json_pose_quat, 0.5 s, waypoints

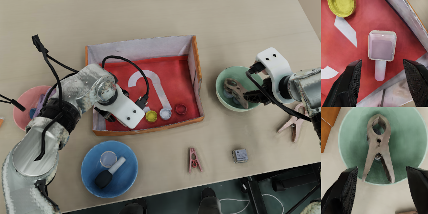R 355 -261 99, 40 24 -88, 42 -91 -5, 53. L 356 77 57, 3 -14 -99, -70 70 -12, 46. Camera 90 3 665, 41 -4 -91, -11 -99 0
{"right": {"position": [0.355, -0.261, 0.099], "rotation": [0.077, -0.950, -0.200, -0.228], "gripper": 0.053}, "left": {"position": [0.356, 0.077, 0.057], "rotation": [0.012, 0.379, -0.923, 0.072], "gripper": 0.046}}

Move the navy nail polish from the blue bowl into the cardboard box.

{"right": {"rotation": [0.077, -0.950, -0.200, -0.227], "gripper": 0.054}, "left": {"position": [0.303, 0.101, 0.113], "rotation": [0.039, 0.617, -0.776, 0.125], "gripper": 0.047}}
